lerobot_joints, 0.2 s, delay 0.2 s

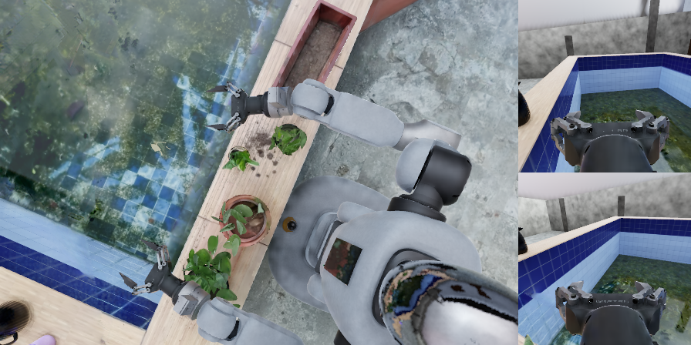R joints -82 68 34 112 16 -25 -22, 517 -219 181, 87 37 -32, 38 -92 -3, 95. L joints 85 -77 -34 -116 -11 26 4, 542 229 203, 96 -13 -26, -14 -99 -1, 102. Camera 279 -39 1370, 3 -6 -100, -92 -39 0
{"right_j1.pos": -82.3, "right_j2.pos": 67.6, "right_j3.pos": 34.5, "right_j4.pos": 111.9, "right_j5.pos": 16.0, "right_j6.pos": -24.5, "right_j7.pos": -21.8, "right_grip.pos": 94, "left_j1.pos": 85.0, "left_j2.pos": -77.0, "left_j3.pos": -34.3, "left_j4.pos": -116.3, "left_j5.pos": -11.4, "left_j6.pos": 25.6, "left_j7.pos": 3.9, "left_grip.pos": 100}

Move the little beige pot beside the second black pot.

{"right_j1.pos": -78.3, "right_j2.pos": 48.6, "right_j3.pos": 35.1, "right_j4.pos": 100.5, "right_j5.pos": 22.2, "right_j6.pos": -17.4, "right_j7.pos": -47.3, "right_grip.pos": 92, "left_j1.pos": 85.0, "left_j2.pos": -77.0, "left_j3.pos": -34.3, "left_j4.pos": -116.3, "left_j5.pos": -11.4, "left_j6.pos": 25.6, "left_j7.pos": 3.9, "left_grip.pos": 100}
